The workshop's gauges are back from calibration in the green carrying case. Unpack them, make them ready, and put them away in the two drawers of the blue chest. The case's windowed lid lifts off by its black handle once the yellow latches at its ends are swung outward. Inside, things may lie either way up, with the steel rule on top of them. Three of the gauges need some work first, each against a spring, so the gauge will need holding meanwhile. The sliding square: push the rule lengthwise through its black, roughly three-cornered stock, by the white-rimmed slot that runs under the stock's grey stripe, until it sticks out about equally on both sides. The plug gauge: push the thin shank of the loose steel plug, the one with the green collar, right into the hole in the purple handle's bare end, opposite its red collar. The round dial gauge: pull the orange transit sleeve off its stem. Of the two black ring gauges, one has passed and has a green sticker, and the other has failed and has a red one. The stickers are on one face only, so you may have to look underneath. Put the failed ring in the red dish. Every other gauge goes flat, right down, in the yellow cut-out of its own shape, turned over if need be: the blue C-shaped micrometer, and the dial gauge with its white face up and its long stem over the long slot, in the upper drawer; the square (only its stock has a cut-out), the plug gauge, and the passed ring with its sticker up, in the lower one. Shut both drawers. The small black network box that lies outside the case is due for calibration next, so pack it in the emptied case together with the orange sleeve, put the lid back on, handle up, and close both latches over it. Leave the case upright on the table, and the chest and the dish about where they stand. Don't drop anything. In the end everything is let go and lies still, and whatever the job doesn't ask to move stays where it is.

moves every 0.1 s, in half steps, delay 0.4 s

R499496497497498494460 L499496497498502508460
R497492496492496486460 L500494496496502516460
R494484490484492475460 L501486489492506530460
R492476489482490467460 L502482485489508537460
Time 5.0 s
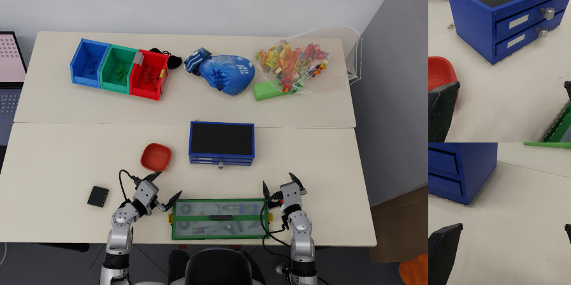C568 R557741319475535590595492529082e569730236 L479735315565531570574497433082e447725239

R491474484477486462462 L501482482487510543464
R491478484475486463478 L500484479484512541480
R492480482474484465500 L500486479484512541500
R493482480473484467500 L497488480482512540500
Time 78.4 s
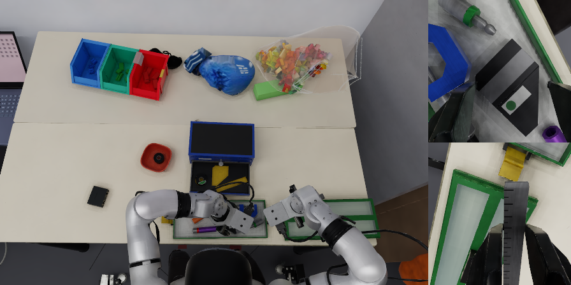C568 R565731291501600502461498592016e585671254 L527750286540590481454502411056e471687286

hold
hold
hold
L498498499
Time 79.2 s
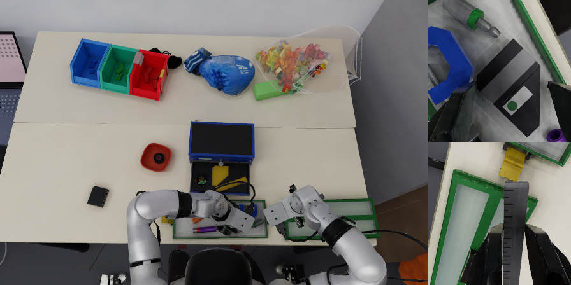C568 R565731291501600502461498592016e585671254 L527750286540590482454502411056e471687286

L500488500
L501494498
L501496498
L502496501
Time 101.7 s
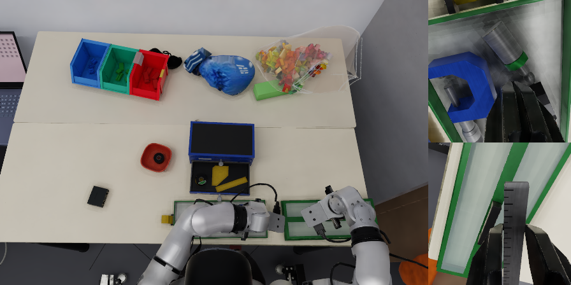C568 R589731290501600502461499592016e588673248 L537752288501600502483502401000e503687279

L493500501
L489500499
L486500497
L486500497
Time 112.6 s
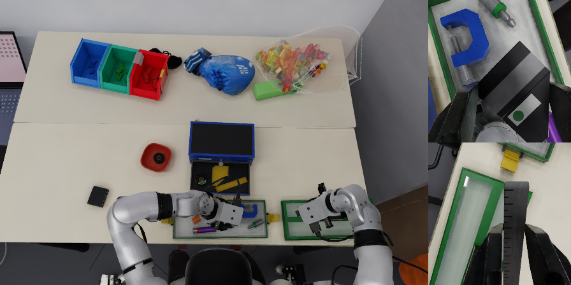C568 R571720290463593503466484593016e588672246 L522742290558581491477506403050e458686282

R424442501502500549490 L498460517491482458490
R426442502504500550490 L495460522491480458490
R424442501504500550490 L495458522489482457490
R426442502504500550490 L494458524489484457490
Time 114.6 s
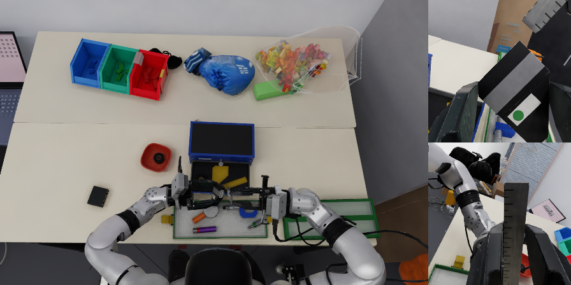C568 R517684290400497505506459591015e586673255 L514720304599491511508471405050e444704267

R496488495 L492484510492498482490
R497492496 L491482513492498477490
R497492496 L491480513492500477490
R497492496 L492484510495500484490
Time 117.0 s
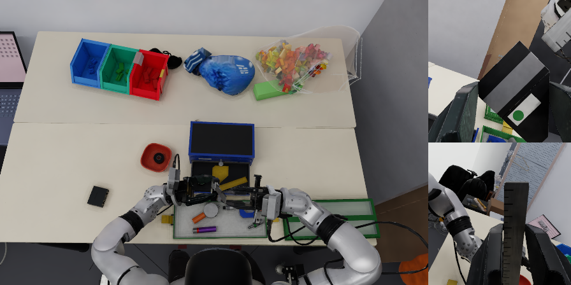C568 R514681290401489505509460591016e585675258 L512715307595472513502463407050e446709266

R499508502
R499510502 L500496500e499508493
R498512503 L501494498e498506492
R500514504 L502492497
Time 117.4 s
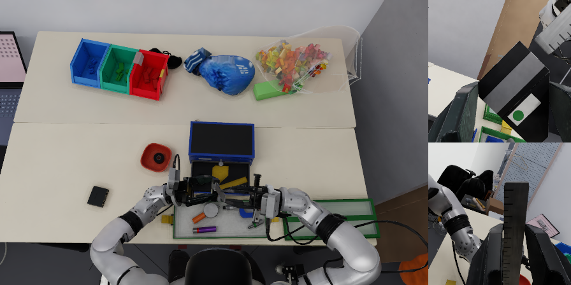C568 R514681291401489506510460591016e585675258 L512714306595472513502463407050e445709266

R500512504 L502490497
R500510504 L499494497
R500510504 L500492496
R502510505 L502494497
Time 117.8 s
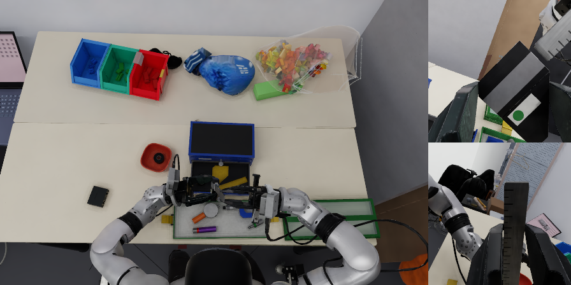C568 R513682291401489505509461591016e584675259 L512713306595472514503463407050e445710265

R503510504 L503494495
R503510504 L503494495
R503510504 L503494495
R503510504 L502494497
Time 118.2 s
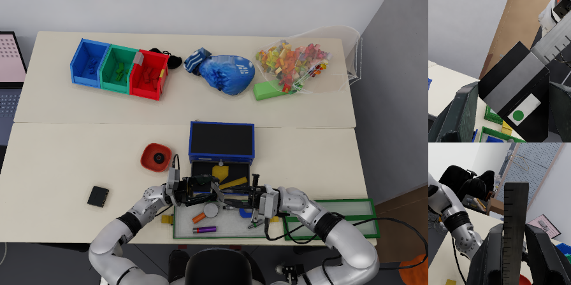C568 R513682291401488505509460591016e584675259 L512713307595473515504462407050e445709265

R503510504 L502496497
R500510504 L502496497
R500508504 L502494497
R500506504 L501494498
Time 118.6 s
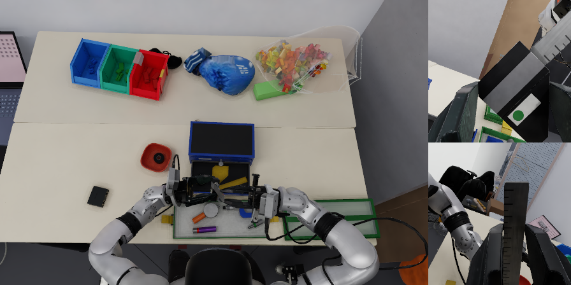C568 R513682291401488505509460591016e584675259 L512713306595474515504462408050e445709265

R500504504 L501494498
R501502503 L500500500
R502498501 L499504502
R501492498 L500510504
R502488497 L498514508
R501488498 L495514509
R501490498 L494512510
R500486496 L494514510497496505490
R500486496504498505490 L495516513496494507490
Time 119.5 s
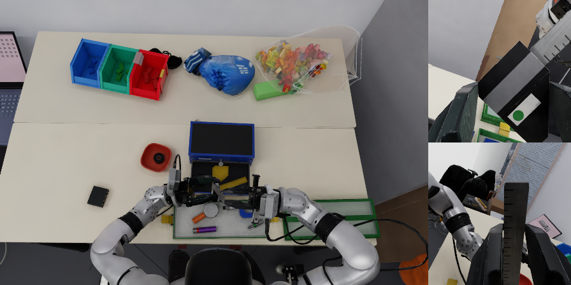C568 R513682290401490505509460591016e584675259 L513713306595471512500463407050e445710265

R500486496504498505490 L493518512494494506490
R498486495504498505490 L493518512494492506490
R497488496 L494516510494494506490
R499490497 L497512505495496504490
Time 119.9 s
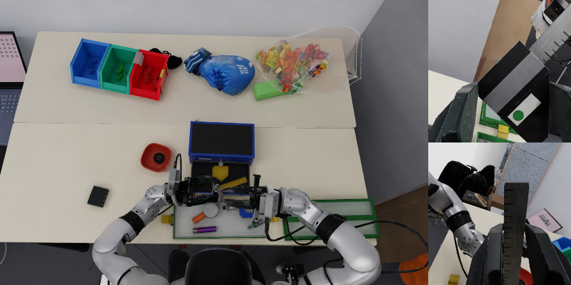C568 R514683291401492506509462592016e585675258 L513712305595469510498465406050e446711266

R499492497 L499508502
R498494499 L500504500
hold
hold
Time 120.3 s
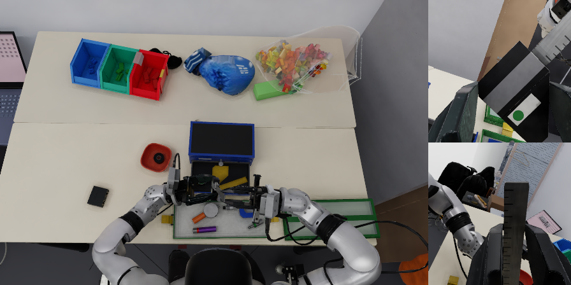C568 R514682291401490506509461592016e585675258 L512714307595471513502464407050e446711265

hold
hold
R500502500
hold
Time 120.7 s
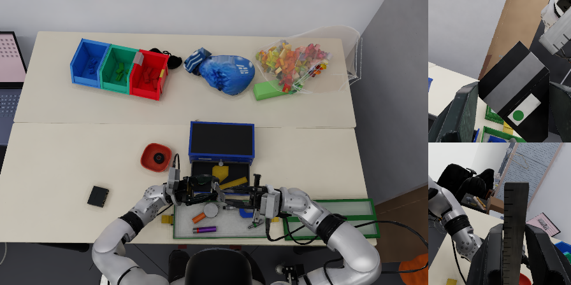C568 R513681291401490506509460591016e585675258 L512714307595472514502463407050e446711265

R500504500 L501496498
R500506500 L501496498
R500506500 L501494498
R499508502 L501494498
R501508503 L501496498
R501508503
R502508501
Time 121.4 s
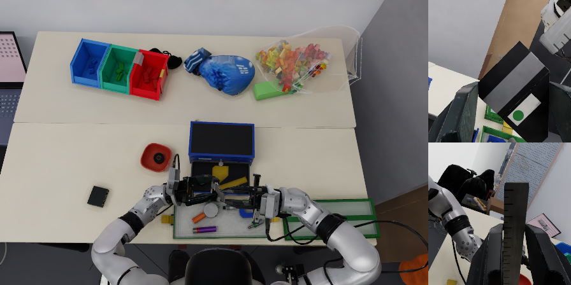C568 R513681290401489505509460591016e585675258 L512714307595472514502463407050e446710265

R502508501 L500498500
R501508503 L498494499
R501508503 L499492497
R500508504 L499492497
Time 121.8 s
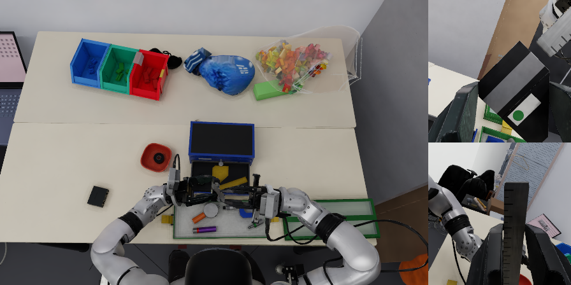C568 R513681290401489505509460591016e584675259 L512714307595472514502463407050e445710265

R500508504 L501490498
R498508503 L501490498
R499508502 L502490497
R499506502 L502490497
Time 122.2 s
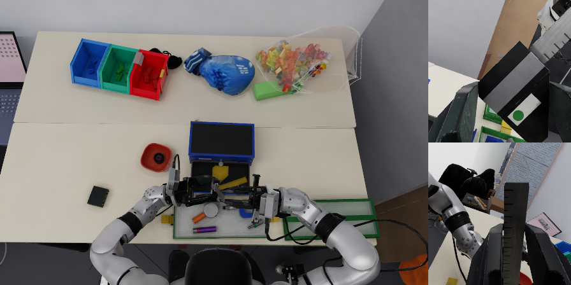C568 R513682291401490505509460591016e584675259 L512713306595473514503463407050e445710265

R499506502 L505488496
R499506502 L504488497
R499506502 L504488497
R499506502 L502490497
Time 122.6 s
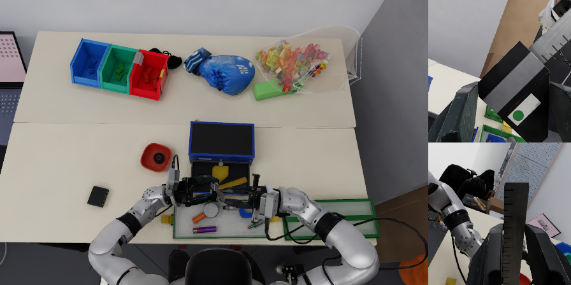C568 R513683291401489505509459591016e584676259 L512714306595474515505462408050e444709265

R499504502 L502490497
R501506503 L502490497
R501506503 L503492499
R501506503 L501494498
L500502504
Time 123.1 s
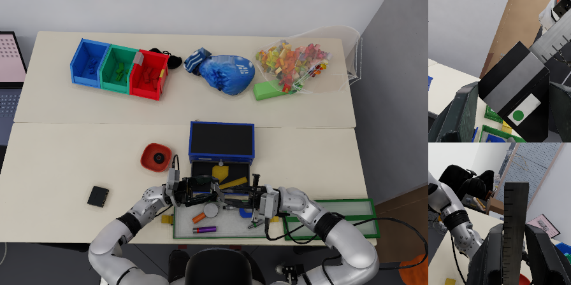C568 R513683291401488505509459591016e584676260 L512713306595474515504462408050e444709265

R501496498 L496510507498496503490
R501496498 L496510507498496503490
R500500500 L495506504498496503490
R500504500 L497502501
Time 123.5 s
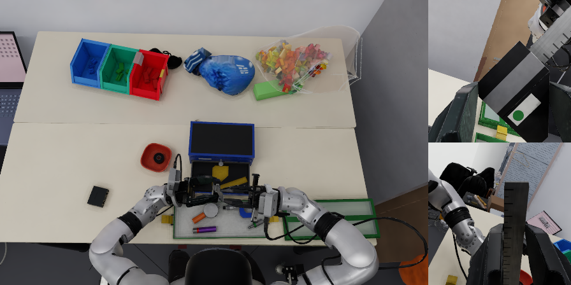C568 R513684292401490506509461591016e584676260 L513711305595471511500464407050e445709265

R499508502 L499494497
R498514503 L501490494
R497516505 L500486491
R497516505 L503482490
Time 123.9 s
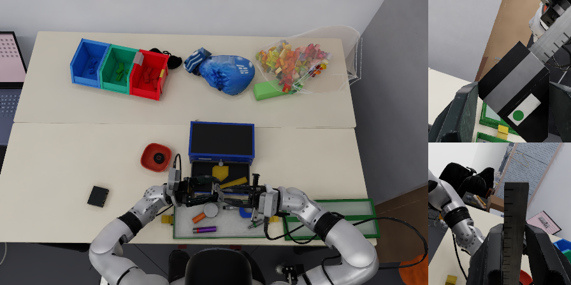C568 R513684292401490506509461591016e584676260 L512711305595471512501464407050e445709265

R497516505 L502482492
R499516506 L502482492
R499518506 L502480492
R498520508 L504476489
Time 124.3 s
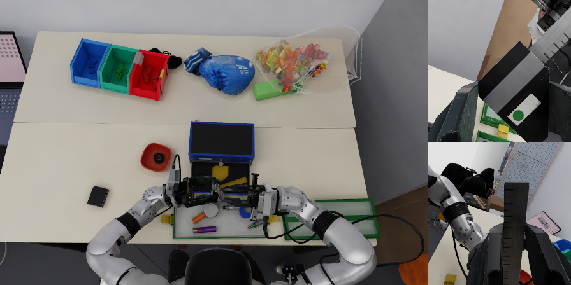C568 R513686292401489506509460591016e584677261 L512710305595473514503463407050e443708264

R498518508 L504476489
R499518506 L504476489
R499518506 L504476489
R499518506 L504476489
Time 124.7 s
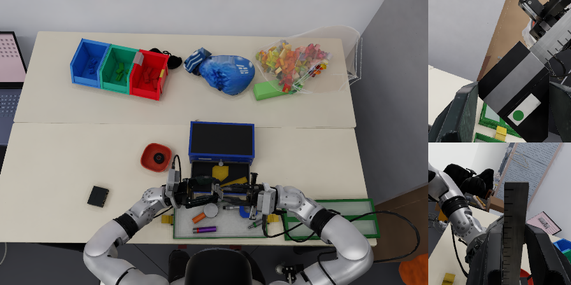C568 R513688294401488505510461591016e583678263 L512708304595473515504463407050e442706264

R498518508 L503476490e495502493
R498518508 L503476490e496504491
R499516506 L503480490
R501510503 L503484490
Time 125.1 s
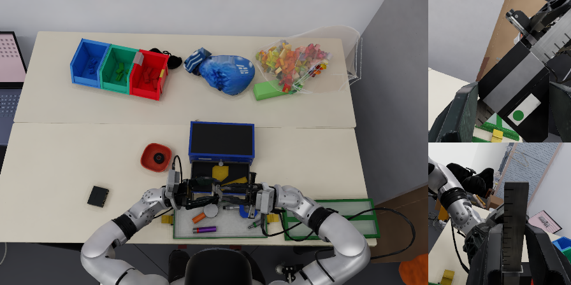C568 R512691295401488505510461591016e582680265 L513705303595473515504463407050e441705263

R500508500 L502490492
R500506500 L501494494
R500506500 L500496496
R498504499 L500496496
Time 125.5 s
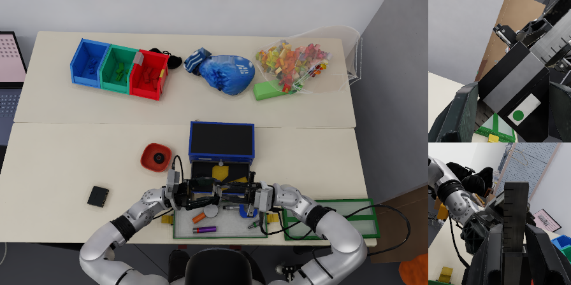C568 R512693296401488506510460591016e581681266 L513702302595472515503462407050e441705262

R498504499 L500496496
R498504499 L500496496
hold
hold
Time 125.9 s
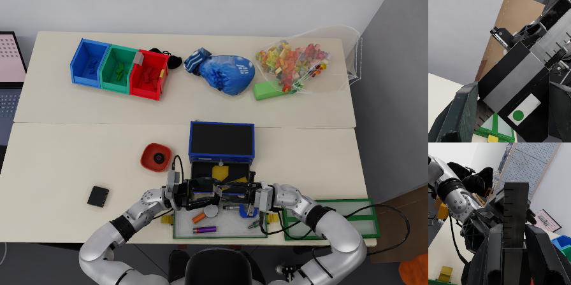C568 R512693296401488506510460591016e581681266 L513702302595473514503462407050e440705262

hold
hold
R500500500501500498514
R500500500501500498509
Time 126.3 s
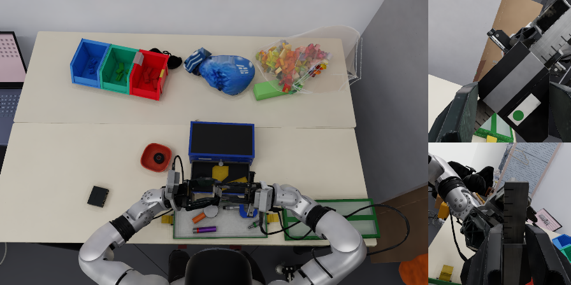C568 R512694296401489506510460591016e581681266 L513702301595472513502463407050e440705262

R503500499500500500507 L500500500
R507496499 L500502500
R530500499501500498500 L489506499498500508490
R555506500500502496500 L481508497498500517490
R567518503501504482500 L485510498495500529490
R565526502499502472500 L495504497491500536490
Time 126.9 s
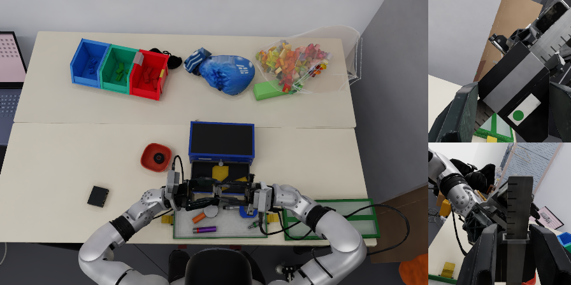C568 R512695296401491505508460591024e582681265 L513701301595472513502463407050e440704261

R564532504498502462500 L500504500490498543490
R563534505497502460500 L498506499489498544490
R563536505497502460500 L498508499488498546490
R564538504498502458500 L496510500486498545490
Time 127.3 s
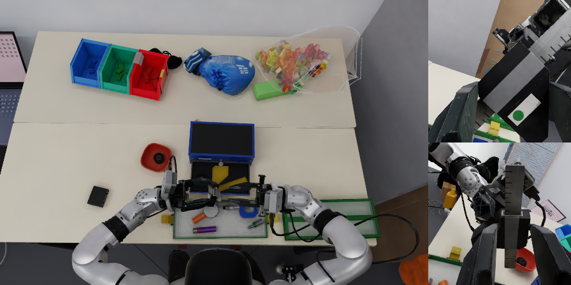C568 R520697295400498505505460591024e584680262 L511702301598484513507464407050e438700260

R565540502496502457500 L495512502486496545490e502474508
R565540502497502455500 L494512503486494545490e507480513
R565540502496502457500 L494514506488494546490
R568540501499502456500 L494516506490494547490
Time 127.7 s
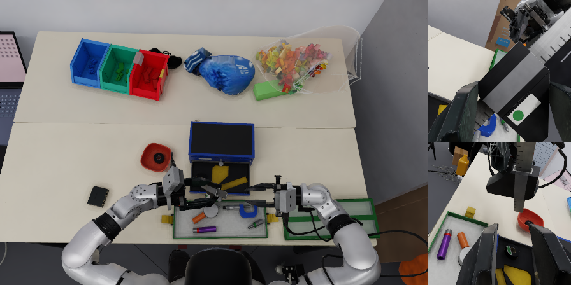C568 R531703295403522505495461592024e586677257 L510702300598511513516465408050e436691260

R570540502499502456500 L494536515488490546490
R570540502499502456500 L495552522486486545490
R568538501499502456500 L499572531486482545490
R570538502499502456500 L500580537489478544490
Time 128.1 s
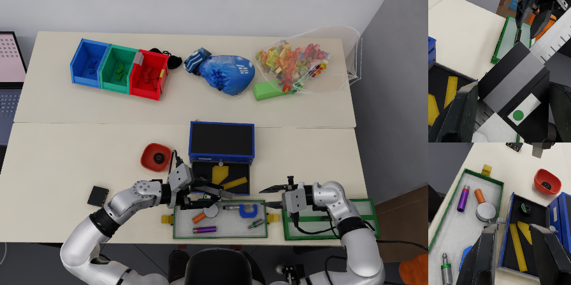C568 R542710295412547504485466593024e587676254 L510703300592538513526468409050e438686263

R568536501498502458500 L501588539492476544490
R567536503498502458500 L500586541495476543490e548528545
R546524503498502471500 L497562530497482530490e535526531
R526512503500502484500 L496558532498482529490
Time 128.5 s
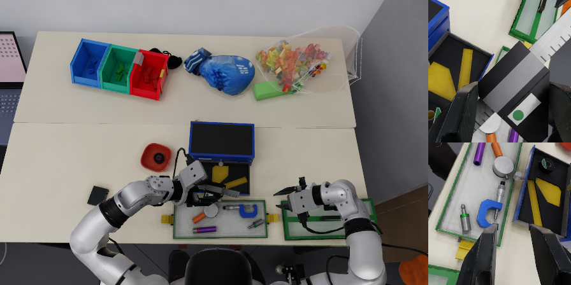C568 R553717295427568503477472593024e587675253 L511711303578561516539474412050e443684270

R508502502 L496560541502480533490
L502554529501484528490
L497558530501482530490
L495560534500480532490
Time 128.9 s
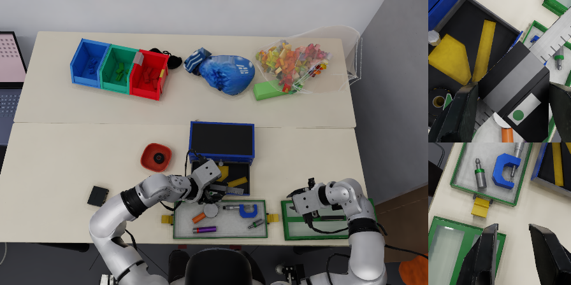C568 R563722295443582502472479594024e587674253 L512724308561576521552481417050e451688277

L499552527499486527490e549530518
L491540534502486522490e542528512
L489528540505488516490
L492522544506490515490
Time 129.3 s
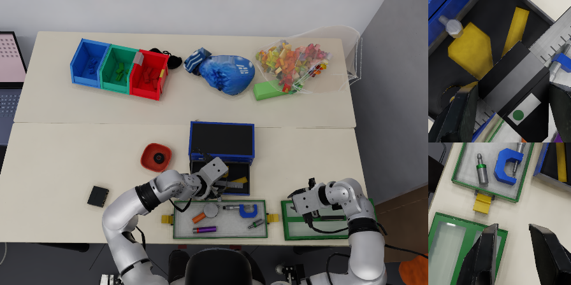C568 R564723295444583502472479594024e587674253 L514733313546585527561492421050e457691281

L492518530502494513490
L492512527502496508490
L493508526503498506490
L492506527504498505490
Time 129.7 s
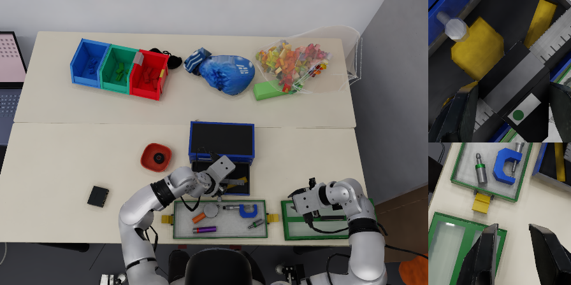C568 R564722295444583502472479594024e587674253 L515741318534589529567498426050e465695284

L494504524503498506490
L494504524
L494504524
L492504523
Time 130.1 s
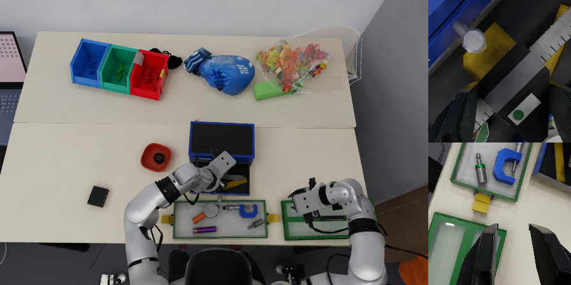C568 R564722295444583502472479594024e587674253 L514743321532590530568500427050e468695285

L492502518
L493500512
L493498508
L494498506
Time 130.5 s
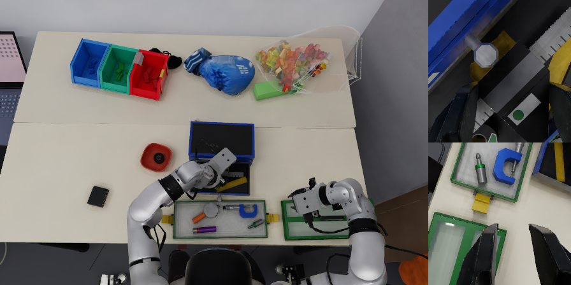C568 R564722295444583502472479594024e587674253 L514744323532590530568500427050e470694285

L494498506
L494498506
L495498504
L495500504
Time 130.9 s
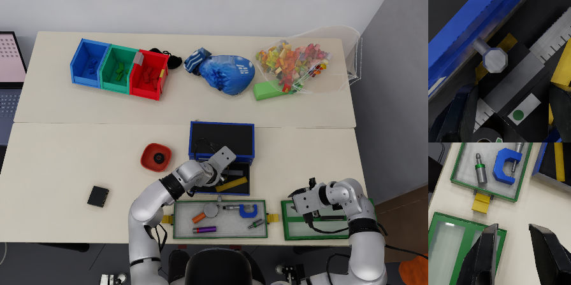C568 R564722295444583503472479594024e587674253 L514744324531590530568500427050e471694285

hold
hold
hold
hold
hold
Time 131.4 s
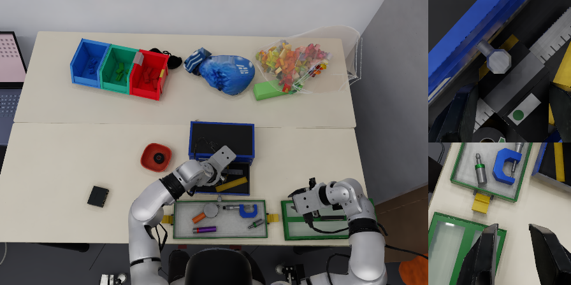C568 R564722295444583503472479594024e587674253 L514744325530590531568502427050e471693285

L502502501
L502504501499500497490
L504506505
L508508507498500495490
L505512507
L506510506500500496490
L504508505
